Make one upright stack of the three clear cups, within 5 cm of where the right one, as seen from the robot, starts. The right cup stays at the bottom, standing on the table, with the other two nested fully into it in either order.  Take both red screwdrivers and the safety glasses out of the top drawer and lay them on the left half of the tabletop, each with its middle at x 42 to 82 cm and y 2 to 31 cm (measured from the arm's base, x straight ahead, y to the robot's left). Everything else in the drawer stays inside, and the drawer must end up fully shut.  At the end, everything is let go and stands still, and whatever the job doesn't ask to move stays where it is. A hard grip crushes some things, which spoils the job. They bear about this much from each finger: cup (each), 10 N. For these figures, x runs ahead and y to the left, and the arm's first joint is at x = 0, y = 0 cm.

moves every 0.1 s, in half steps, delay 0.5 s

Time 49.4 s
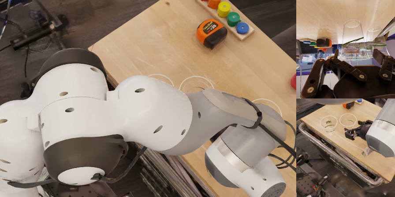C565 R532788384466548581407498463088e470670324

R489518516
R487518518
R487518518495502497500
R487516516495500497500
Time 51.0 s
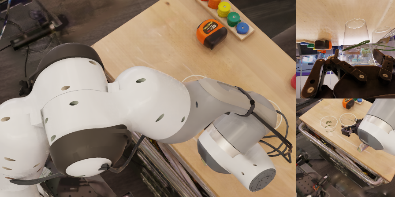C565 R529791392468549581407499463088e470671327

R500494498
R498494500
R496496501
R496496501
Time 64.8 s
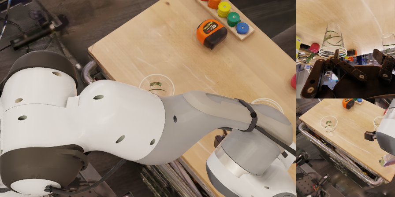C565 R553777361497571571400497499088e457663318

R429478536520486499500
R418478540520484499500
R439480533518488499500
R437478533518488499500
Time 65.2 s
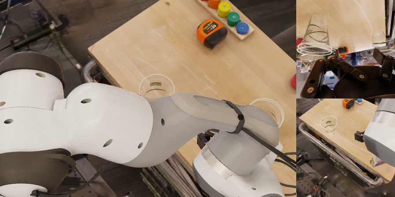C565 R542776365491567574400497491088e452661316

R431476536520486499500
R425478537520486499500
R441480532518490499500
R448478531516490499500
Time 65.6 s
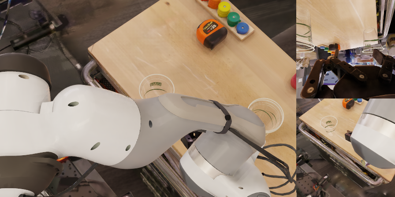C565 R531776368484563576402497483088e448660314

R456478528516492499500
R462478527514492500500
R468480526514494500500
R473480523514496498500
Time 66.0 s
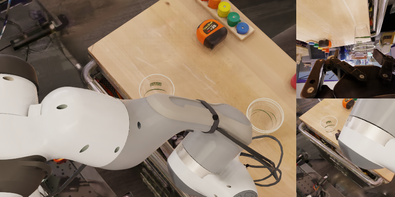C565 R520775372478558578403497475088e444659313

R479480520512496498500
R483480519512498498500
R487480518512498500500
R487482520512498500500
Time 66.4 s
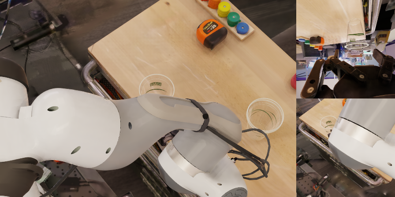C565 R513774374474555579405497470088e441658312

R489482520512498500500
R495484517510500498500
R501482516510502498500
R505482515510502498500
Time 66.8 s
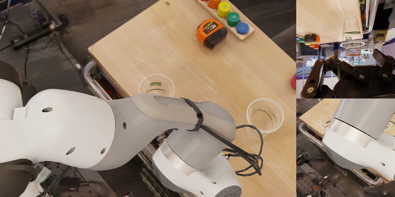C565 R509774375472554579405498467088e440658312

R509482515510502498500
R509484515508502499500
R509484515508502499500
R508486511508502499500
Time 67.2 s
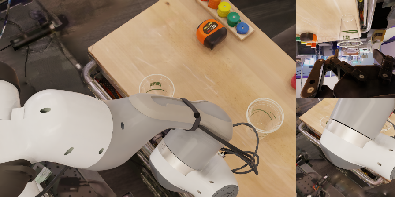C565 R507774376470553579406498466088e439658311

R507490507
R506494501
R506498497
R506498497
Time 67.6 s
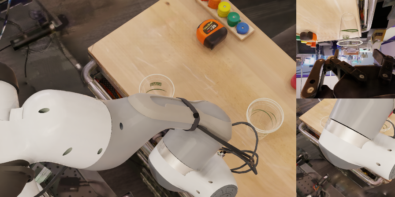C565 R507773377470552580406499466088e439658311

R506500497
hold
hold
hold
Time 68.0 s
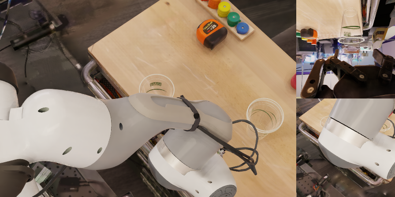C565 R507771378471550582406500467088e439658311

hold
hold
hold
hold
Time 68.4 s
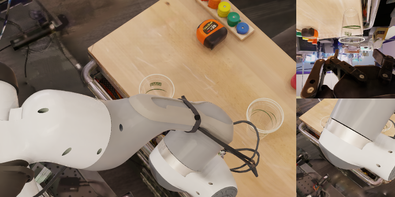C565 R507771378471550582406501467088e439658311

hold
hold
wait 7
R495528509
R493556517
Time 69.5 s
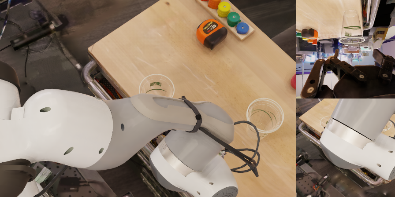C565 R508771378471550582406500467088e440658312

R492578526
R490594534496500501500
R488594538
R489584540
R495558529
R499540531
R501528530
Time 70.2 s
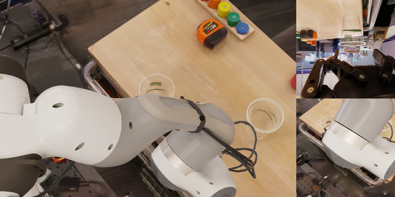C565 R507778380470548582406500466088e445659315

R499522531
R498518525
R497516521
R499514518
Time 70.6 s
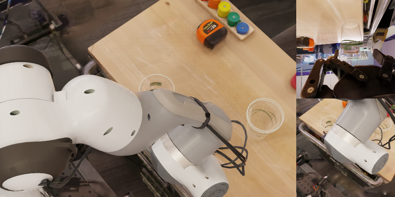C565 R504788385469549582406498465088e452661320

R499514520
R497516521
R495516521
R495516519
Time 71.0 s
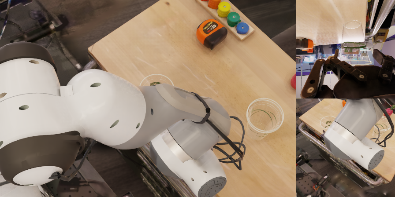C565 R503789389469549582406498465088e453662321

R498514514
R499512508
R503512504
R503510504
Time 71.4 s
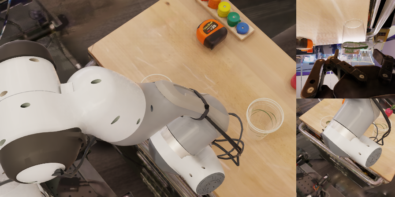C565 R503790391469548582406499465088e453662322

R503510504
R503510504
R500508502
R498506500
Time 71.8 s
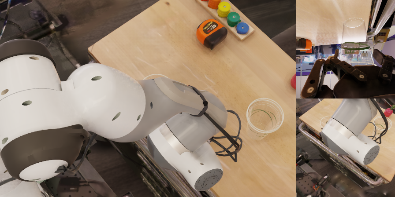C565 R502790393469549582406499465088e454662323

R498504498
R497502496
R497500496
R499500496
hold
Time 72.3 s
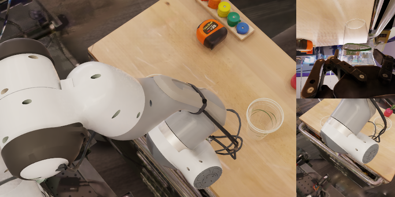C565 R503791393470551581406500466088e453662323

hold
hold
hold
hold
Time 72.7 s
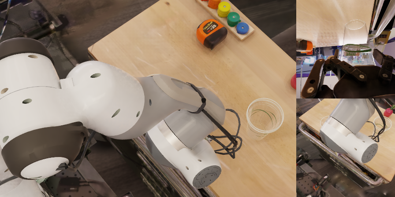C565 R502792393471551581406499466088e453662323

hold
hold
R500498500502500502487
R500498500502500502487
R498498500502500502488
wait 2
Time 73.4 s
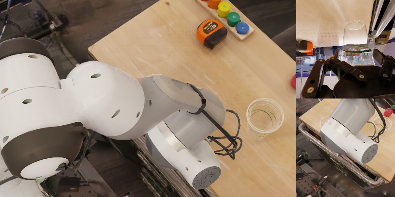C565 R502792393471551581406500466088e453662323

hold
hold
hold
hold
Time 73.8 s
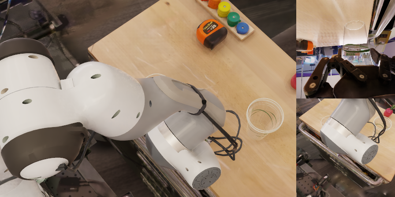C565 R503792393471551581406500467075e453662323

hold
hold
hold
hold
hold
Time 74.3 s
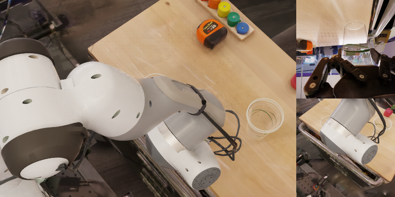C565 R502792393470550582406499466075e453662323

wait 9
R512458498
R520416497
R548390486
R571376474
R589380463
R599390459494500501500
R601404459492498503500
R601412461491498506500
R596432466491496506500
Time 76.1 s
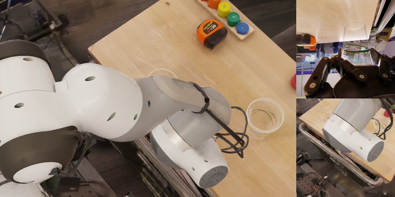C565 R509782393471548583406501467075e451661321

R590450469491496506500
R583468474491496506500
R585482473491504508500
R589490473491512508500
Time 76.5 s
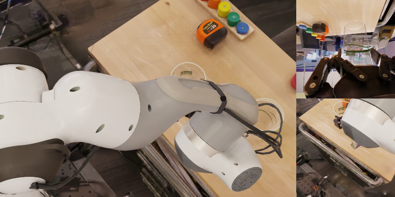C565 R525765387473548584405503468075e450661318

R589492473491518508500
R591494474493522507500
R596494478495524507500
R594496482495524507500
